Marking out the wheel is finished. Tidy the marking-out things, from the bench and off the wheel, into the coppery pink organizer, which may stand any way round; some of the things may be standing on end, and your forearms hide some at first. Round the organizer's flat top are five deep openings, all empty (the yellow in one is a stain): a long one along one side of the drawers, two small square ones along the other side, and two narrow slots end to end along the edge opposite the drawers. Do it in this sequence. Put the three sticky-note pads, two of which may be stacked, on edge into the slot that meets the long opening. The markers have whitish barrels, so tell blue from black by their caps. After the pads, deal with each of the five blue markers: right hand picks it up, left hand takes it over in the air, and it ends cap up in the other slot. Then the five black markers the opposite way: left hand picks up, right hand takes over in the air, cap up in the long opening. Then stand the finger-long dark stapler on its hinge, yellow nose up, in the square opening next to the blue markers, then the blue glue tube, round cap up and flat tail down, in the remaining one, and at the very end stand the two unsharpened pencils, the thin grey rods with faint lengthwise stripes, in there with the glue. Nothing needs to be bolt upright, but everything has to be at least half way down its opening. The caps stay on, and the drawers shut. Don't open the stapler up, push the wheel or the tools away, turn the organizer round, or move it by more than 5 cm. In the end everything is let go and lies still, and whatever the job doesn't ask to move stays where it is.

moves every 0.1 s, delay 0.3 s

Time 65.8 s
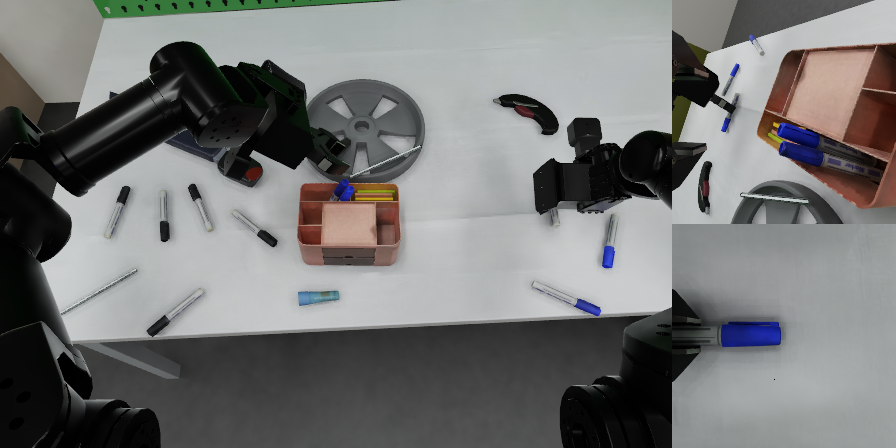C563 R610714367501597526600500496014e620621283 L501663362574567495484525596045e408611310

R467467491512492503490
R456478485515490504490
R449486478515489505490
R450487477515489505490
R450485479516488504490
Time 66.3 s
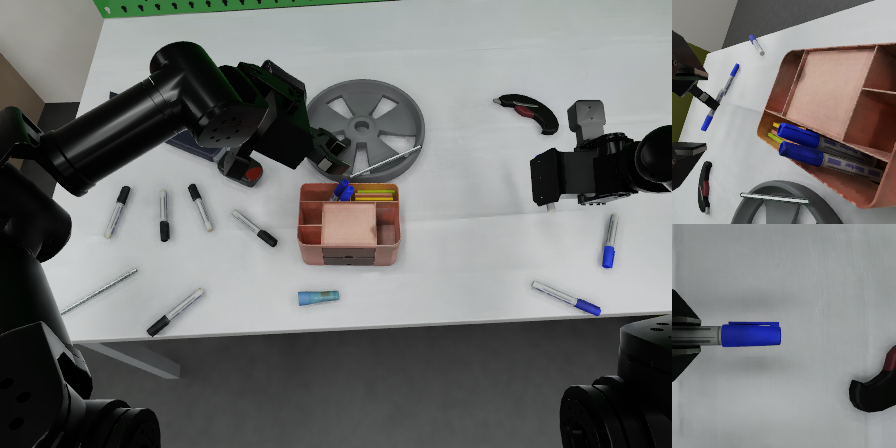C563 R599697367494592539600504504014e627615276 L501663362574567495484525596045e408611310

R449485479516488504490
R447486480515489505490
R446485481515489506490
R445484482516488506490
R445484481516488506490
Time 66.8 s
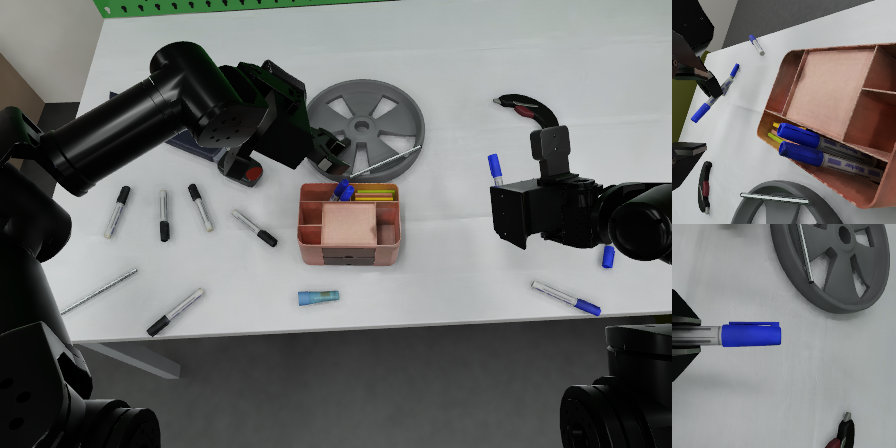C563 R572688359476574562596509526014e632610264 L501663362574567495484525596045e408611310

R443484482516488506490e492525492 L504497499498500497500
R442483483517488506490e489531492 L508494497495501494500
R448487483514490506490 L518487493490501488500
R454490484511492506490 L526482490485502483500
R468490491508494505490 L532485489485502483500
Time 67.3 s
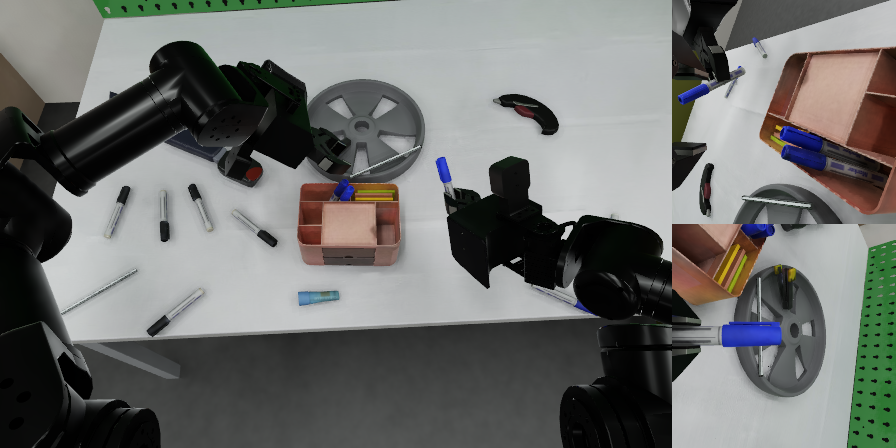C563 R546678352456550575588505548014e630616261 L502662361576565494485527595045e409611310

R478493494505496503490 L535491490487501485500
R490497498503498501490 L535502490493501491500
R495499499 L531512492498500497500
L522511493
L515508494
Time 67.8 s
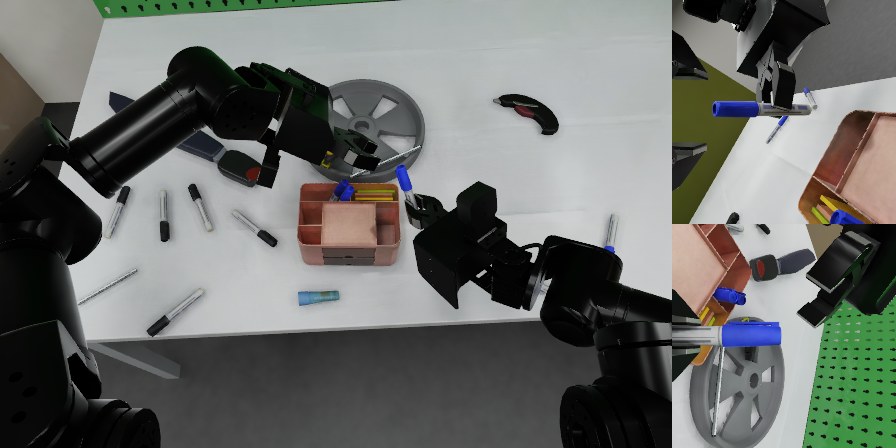C563 R529673347445534576581502558014e626625260 L517655356589541479498549587045e415616311

L507505498
L502503499
L500502500
hold
hold
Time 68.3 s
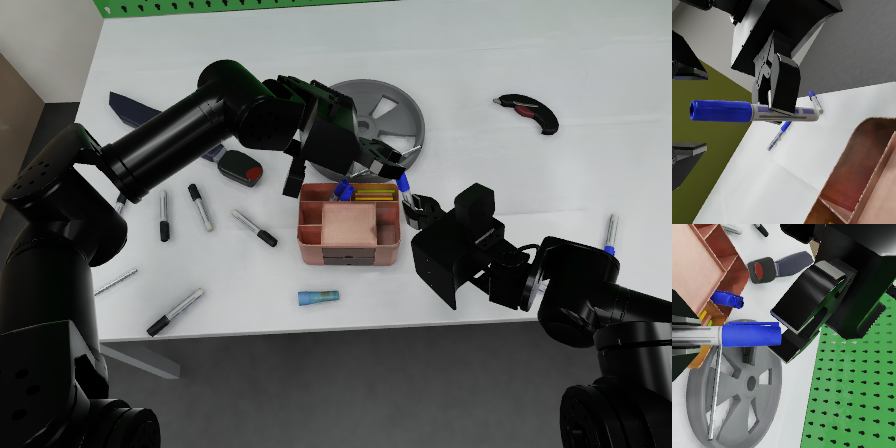C563 R529673346444534576581502558014e626626260 L525658354590539479499550586045e421620313

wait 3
L500500500500500500460
L500500500500500500460
L500500500500500500466
L499500501500500501483
L499500501500500501483
L500500500500500500483
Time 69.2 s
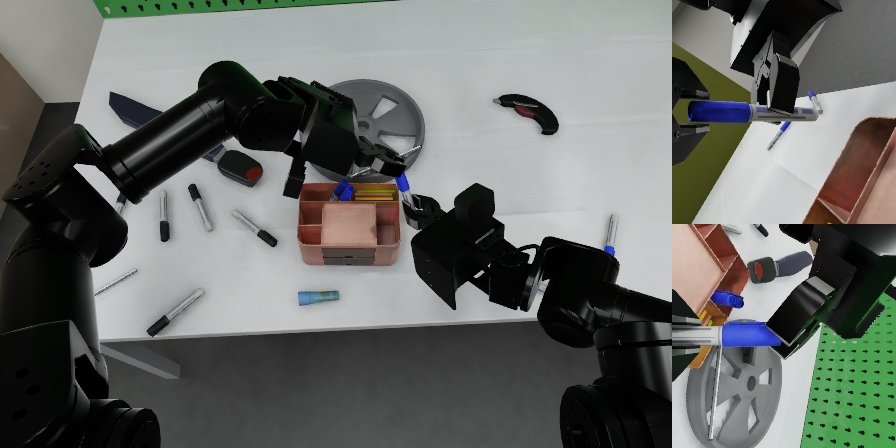C563 R529673346444534576581502558014e626626260 L525659354590539479499550586018e421620312

L500500500
hold
R500499500500500500540
R500499500500500500540
R500500500500500500540
R501501501500500500535
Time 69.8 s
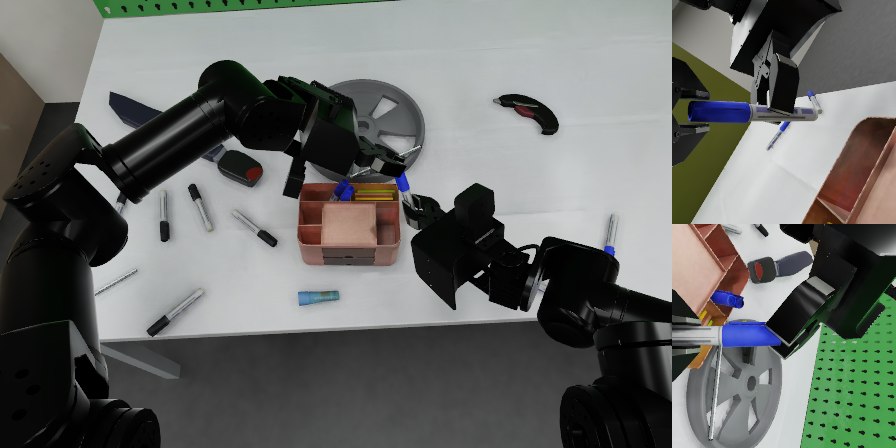C563 R529673346444534576581502558017e626626259 L525659354590539479498550586018e421620313

R507497493500500500523
R512493485500501500513
R526495479500496495500 L494496502502499502490
R537497477500491490500 L488491503504499503490
R547505489502485482500 L475482507509499506490
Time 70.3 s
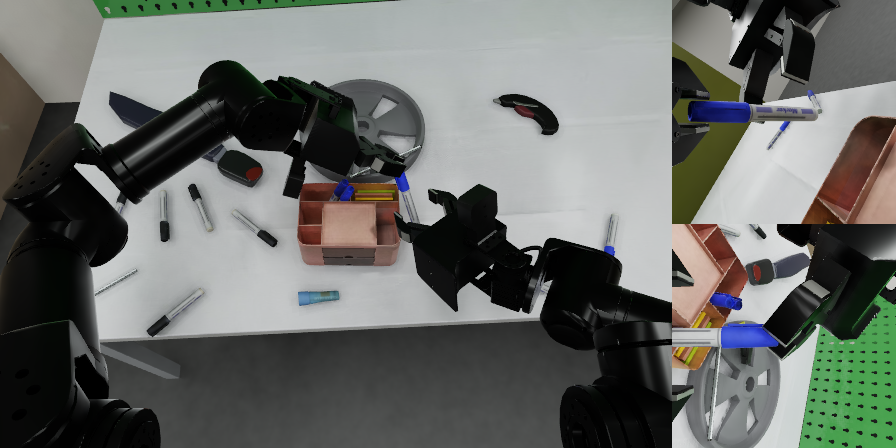C563 R530671344444533576581503558073e628621259 L525659354590539479498550586018e419619312

R548510498503481477500 L464477510513498509490
R552511507504481475500 L454475513517497512490
R551508508504480476500 L450476513519496513490
R550508508504480477500 L449480513519496513490
R550508509505481477500 L448484512519497513490
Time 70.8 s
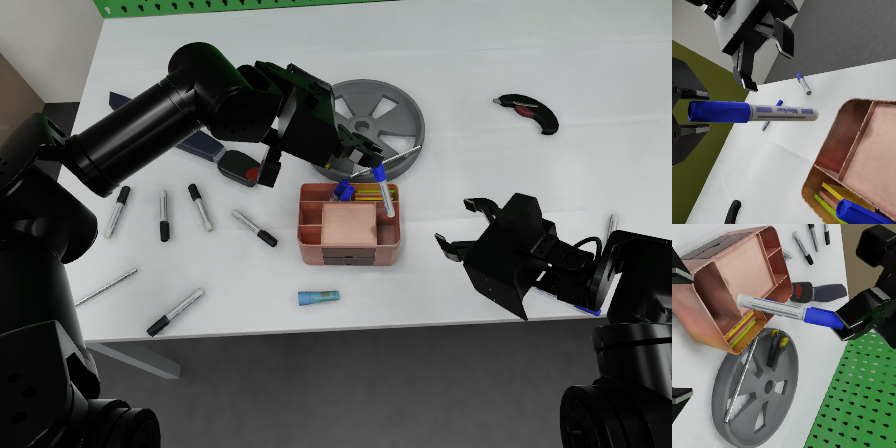C563 R546673338436545562563484576074e634602257 L513654357585551488490538592018e412614310

R548507509505481478500 L455491510516498511490
R547507508504480478500 L462498508513498510490
R547507508504480478500 L479508503507499506490
R547507508504480478500 L493513500503500502490
R545508508504480479500 L500511498
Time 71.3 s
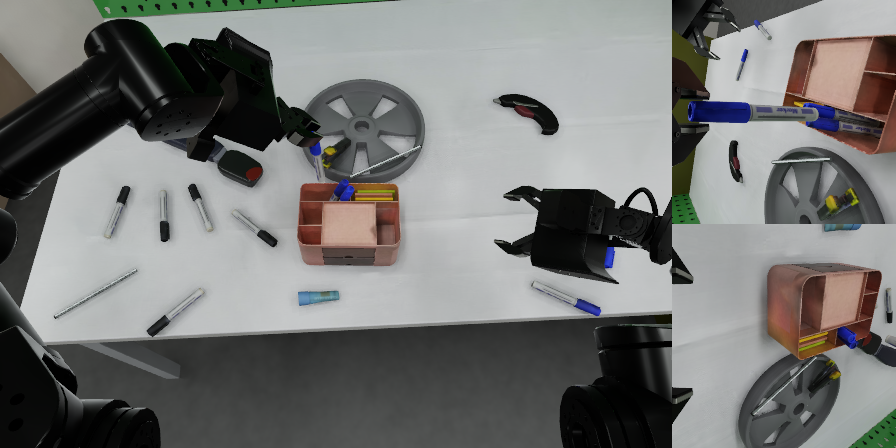C563 R570678340439567541519462590074e635592257 L489647363572569511480505598018e397604303

R543508509504480480500 L500506498
R543508509504480480500
R543507509505480480500
R542507509505480480500
R542507509504480479500
